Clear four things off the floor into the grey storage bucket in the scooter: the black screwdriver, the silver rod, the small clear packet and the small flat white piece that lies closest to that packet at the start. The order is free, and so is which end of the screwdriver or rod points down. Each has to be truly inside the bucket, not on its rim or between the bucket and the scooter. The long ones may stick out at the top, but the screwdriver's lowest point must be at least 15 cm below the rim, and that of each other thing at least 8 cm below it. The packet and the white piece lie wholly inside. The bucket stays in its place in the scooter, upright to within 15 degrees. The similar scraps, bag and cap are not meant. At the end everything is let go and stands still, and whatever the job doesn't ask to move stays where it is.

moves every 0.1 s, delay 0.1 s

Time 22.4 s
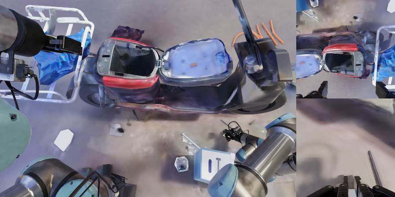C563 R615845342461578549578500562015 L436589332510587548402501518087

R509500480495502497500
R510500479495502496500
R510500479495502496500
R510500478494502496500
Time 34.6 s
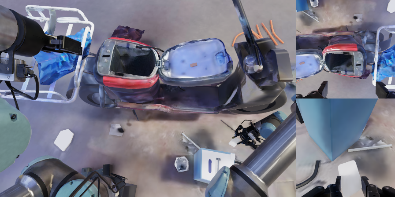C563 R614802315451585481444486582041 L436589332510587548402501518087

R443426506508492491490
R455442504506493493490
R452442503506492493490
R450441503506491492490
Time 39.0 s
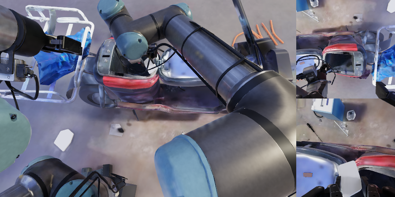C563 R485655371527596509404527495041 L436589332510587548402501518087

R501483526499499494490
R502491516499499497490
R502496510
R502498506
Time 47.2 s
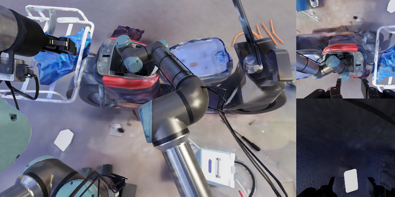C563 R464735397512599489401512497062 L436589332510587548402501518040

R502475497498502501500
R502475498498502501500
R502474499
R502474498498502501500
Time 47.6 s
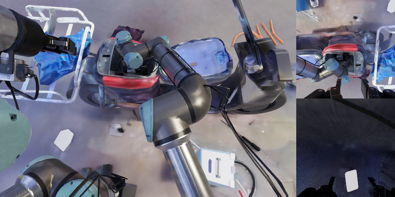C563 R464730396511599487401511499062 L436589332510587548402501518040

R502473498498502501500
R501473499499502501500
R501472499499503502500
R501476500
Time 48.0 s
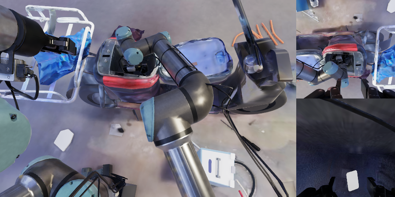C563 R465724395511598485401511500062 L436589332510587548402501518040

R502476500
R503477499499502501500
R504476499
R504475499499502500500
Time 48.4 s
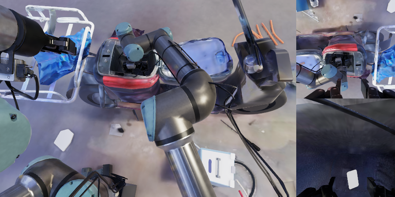C563 R466719395509598484400510502062 L436589332510587548402501518040

R504474500499502501500
R504473500499502501500
R504472501499502501500
R504472501499502501500
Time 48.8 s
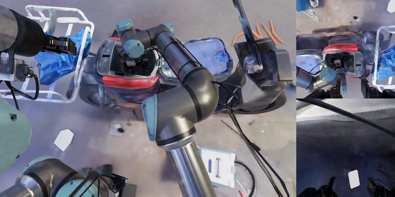C563 R467714395509598483400509503061 L436589332510587548402501518040

R503478501
R505478500499502500500
R506478500
R507477500499503500500
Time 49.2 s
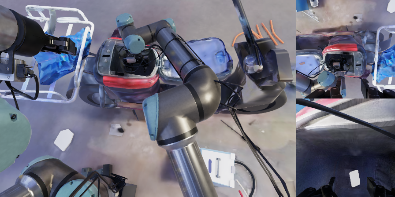C563 R468709395508598482400509504061 L436589332510587548402501518040

R508475500
R508474500499503501500
R509474500499503501500
R509473499
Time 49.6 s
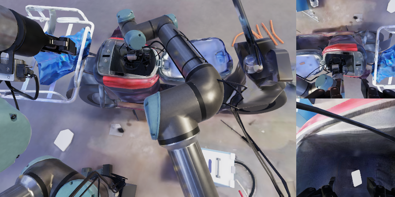C563 R470704395508598481401509506061 L436589332510587548402501518040

R509473499499502500500
R507479499
R508480499499502500500
R509480499499502500500
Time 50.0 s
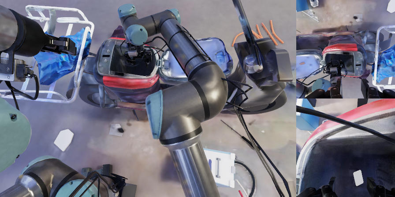C563 R472698395507598479401509507061 L436589332510587548402501518040

R510478499499503500500
R511477498498503500500
R512476498498503500500
R512476498498503500500
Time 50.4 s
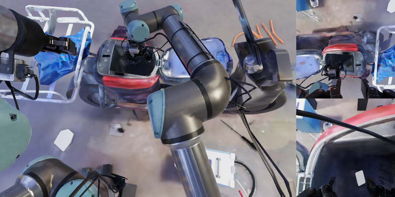C563 R474694394507597478401509509061 L436589332510587548402501518040

R512476498498503500500
R512476498499503501500
R509480499
R510481498499502501500
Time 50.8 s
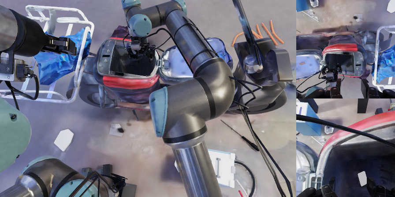C563 R477689394507597476401510511061 L436589332510587548402501518040

R511482497499502500500
R513481496498503500500
R514480496498503500500
R515479496498503500500
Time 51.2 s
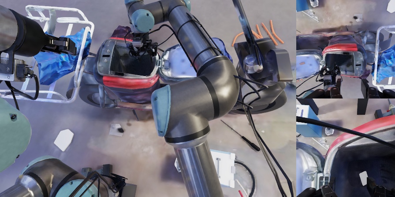C563 R480685394506597475401510513061 L436589332510587548402501518040

R515479496498503500500
R515479496498503500500
R515479496498503500500
R511483497498503500500
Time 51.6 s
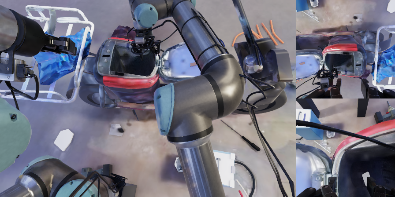C563 R484680393506596473402510515061 L436589332510587548402501518040

R512483497499503500500
R512482497499503500500
R514481496499503500500
R515481495498503500500
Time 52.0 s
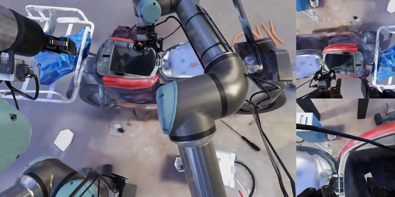C563 R487677392505596472402510517061 L436589332510587548402501518040

R516481494498504500500
R516480494498504500500
R516480494498504500500
R516480494498504500500
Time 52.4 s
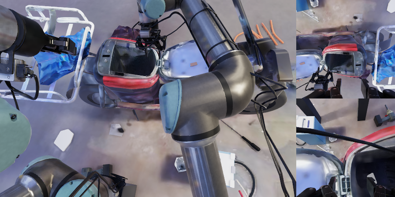C563 R491673391505595470403511520061 L436589332510587548402501518040

R512484496498503500500
R513484495498503500500
R513484495498503501500
R514482495498503501500
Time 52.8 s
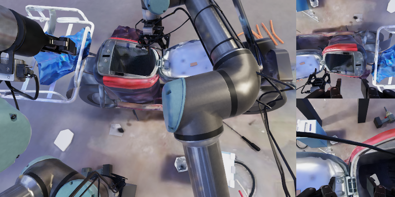C563 R494669390504595468403511522061 L436589332510587548402501518040

R516481495498503501500
R516481494498504500500
R517482494498504500500
R517481493498504500500
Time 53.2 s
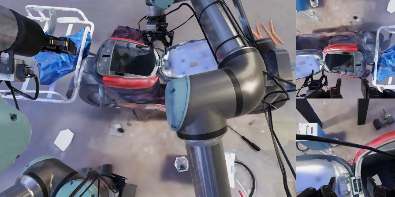C563 R498665389503594466404511524061 L436589332510587548402501518040

R517481493498504500500
R513485495499503500500
R513485494499503500500
R513485494499503500500
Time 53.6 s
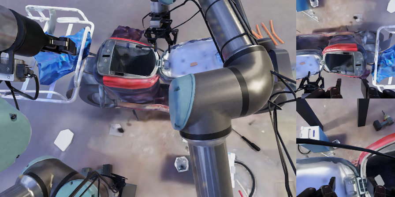C563 R502661388502594465404512527061 L436589332510587548402501518040

R515484494498504501500
R516483493498504501500
R517483493498504501500
R517482492498504501500
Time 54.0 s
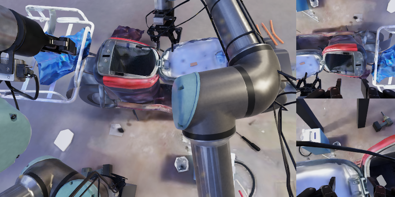C563 R505658387501593464405512529061 L436589332510587548402501518040

R517482492498504500500
R517482492498504500500
R513486494498504500500
R513486494498504500500
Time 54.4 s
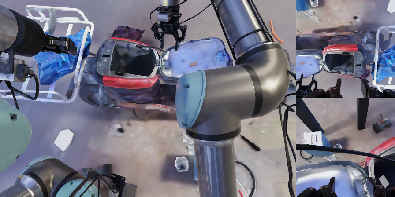C563 R509654385499592462406512532061 L436589332510587548402501518040

R513486494498504501500
R515484493498504501500
R516482493499504501500
R517482492499504501500
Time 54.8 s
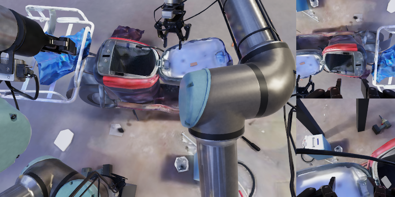C563 R513651384498592460407513535061 L436589332510587548402501518040

R517482492498505500500
R517483491498505500500
R517483491498505500500
R513486493499504500500
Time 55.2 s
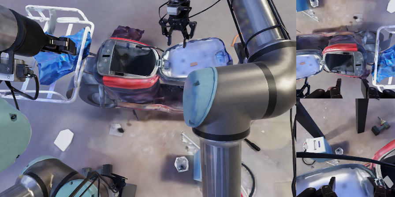C563 R517647383496591459408513538061 L436589332510587548402501518040

R513486493499504501500
R514486493498504501500
R515485492498504501500
R516484492498504501500
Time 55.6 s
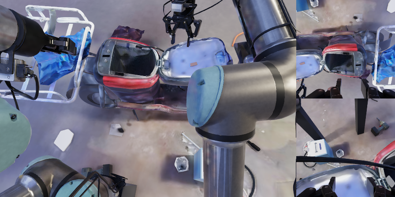C563 R521644381494591458409513540061 L436589332510587548402501518040

R517483491498505501500
R517483491498505501500
R517483491498505501500
R517483491498505501500
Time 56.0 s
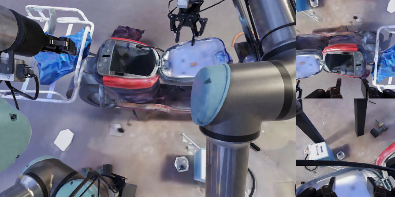C563 R525641379492590457411513543061 L436589332510587548402501518040

R513487493499504500500
R513487493499504500500
R513486492499504500500
R514485491499505501500
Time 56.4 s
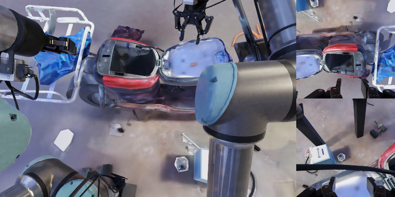C563 R528637378490589456412514546061 L436589332510587548402501518040

R516484490499505501500
R516484490498506501500
R517484490498506501500
R517484490498506501500
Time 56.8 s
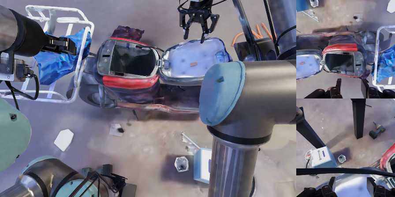C563 R532634376488589455414514550061 L436589332510587548402501518040

R517483490498506501500
R513487492499504501500
R513487492499504501500
R513487492499504501500
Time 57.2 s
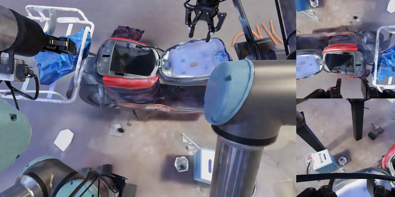C563 R536631374485588454416514553061 L436589332510587548402501518040

R514486491499505501500
R515485490499506501500
R516484490499506501500
R517484490499506501500
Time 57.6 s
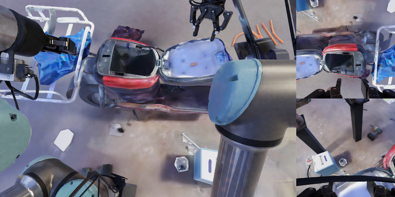C563 R540628372483587454418514556061 L436589332510587548402501518040

R517483489499506501500
R517483489499506501500
R513487491499505501500
R512487491499505501500
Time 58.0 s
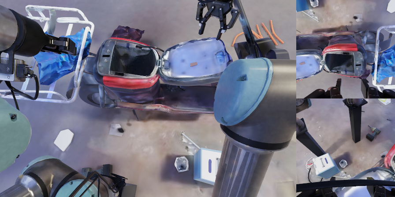C563 R544624370480587454421514560061 L436589332510587548402501518040

R513487491499505501500
R514486491499506501500
R515485490499506501500
R516484490499506501500
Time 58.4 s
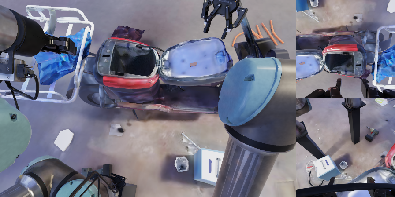C563 R547621368478586454423513563061 L436589332510587548402501518040

R516484489499506501500
R516484489499507501500
R516484489499507501500
R512488491499505501500
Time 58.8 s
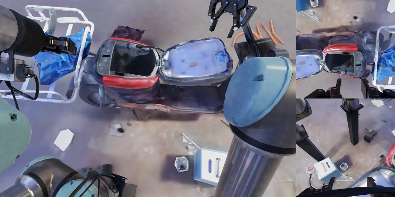C563 R551618366475585455427513566061 L436589332510587548402501518040

R512488491499505501500
R513487491499505501500
R514486490499506501500
R515485489499507502500
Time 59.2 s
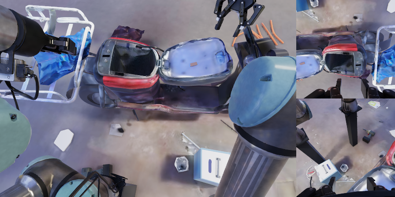C563 R555615364472585455429514569061 L436589332510587548402501518040

R516485489499507502500
R516484489499507502500
R516484489499507501500
R516484489500507501500
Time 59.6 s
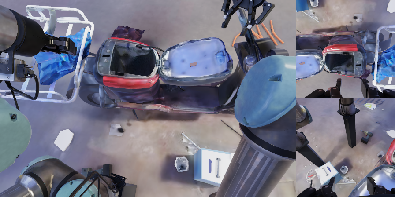C563 R559612362468584456433513573061 L436589332510587548402501518040

R512488491500506501500
R512488491500506501500
R513488490500507501500
R514486490500507501500
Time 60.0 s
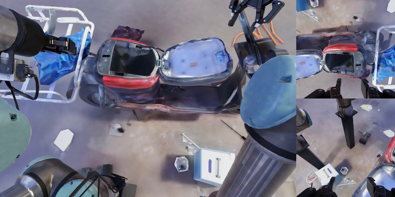C563 R562609360465584457437513576061 L436589332510587548402501518040

R515485489500508501500
R516485489500508501500
R516485488500508502500
R516485488499508502500
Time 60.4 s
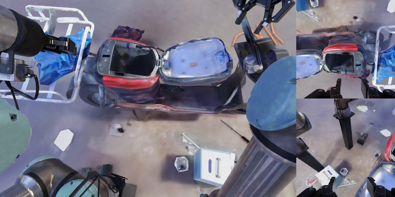C563 R566605358462583460441512580061 L436589332510587548402501518040

R516484488499508502500
R512488491500506501500
R512488491500506501500
R512487491500506501500
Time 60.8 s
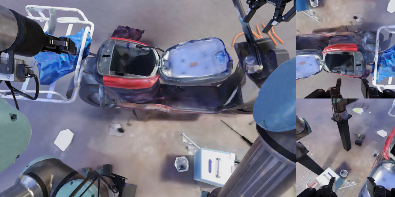C563 R570602356459582461446512583061 L436589332510587548402501518040

R513487490500507501500
R514486490500508501500
R514486490500508501500
R513487490500507501500
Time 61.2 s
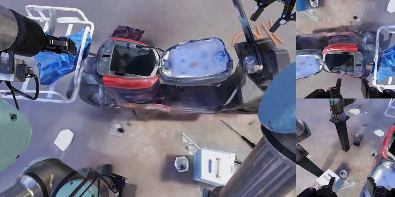C563 R573599354456582464451512586061 L436589332510587548402501518040

R512488491500507501500
R510490492500506501500
R509491493500505501500
R508491493501505501500
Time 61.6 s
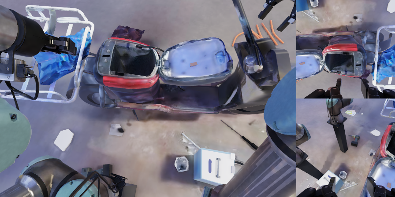C563 R576597352453582466455511589061 L436589332510587548402501518040

R508492494501505501500
R507492494501504501500
R506493495500504501500
R506494495500504500500
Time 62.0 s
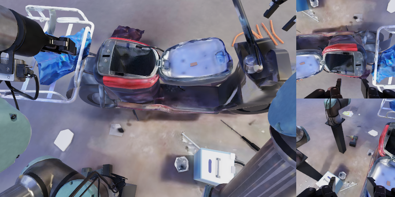C563 R579595351451582468459510590061 L436589332510587548402501518040

R505494496500503500500
R504495496500503500500
R504495496
R503495497500502501500
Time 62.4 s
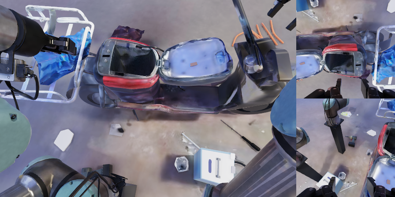C563 R580594350451581470461510592061 L436589332510587548402501518040

R503496497500502501500
R503496497
R502496498
R502496498501502500500
